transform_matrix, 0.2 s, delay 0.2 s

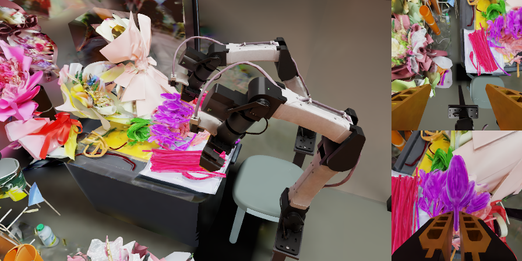R 509 -72 191, 53 8 -85, 36 -92 14, 7. L 273 276 314, 46 -1 -89, 2 -100 2, 94. Camera 99 824 931, 27 -68 -68, -93 -36 -1
right matrix: 0.771 0.359 0.527 0.509 0.377 -0.923 0.078 -0.072 0.514 0.138 -0.847 0.191; gripper: 0.007
left matrix: 0.887 0.018 0.462 0.273 0.024 -1.000 -0.006 0.276 0.461 0.017 -0.887 0.314; gripper: 0.094

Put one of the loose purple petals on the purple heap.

right matrix: 0.775 0.361 0.519 0.511 0.379 -0.922 0.077 -0.076 0.507 0.137 -0.851 0.176; gripper: 0.000
left matrix: 0.887 0.018 0.462 0.273 0.024 -1.000 -0.006 0.276 0.462 0.017 -0.887 0.314
